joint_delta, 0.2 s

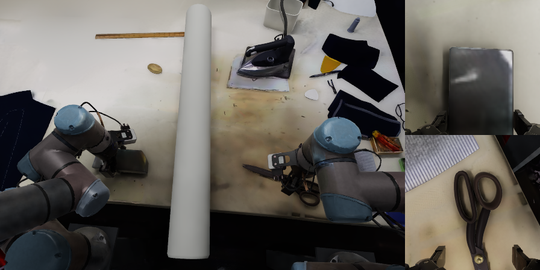R joints 94 -103 146 -133 -90 -57, 278 -231 59, 0 0 -100, -88 47 0, 87. L joints 57 -97 152 -145 -90 58, 301 351 17, 0 0 -100, 100 1 0, 87. Camera 73 -1 773, 42 8 -90, 9 -99 -5

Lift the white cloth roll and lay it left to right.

R500500500500500500501 L499456483566501499501
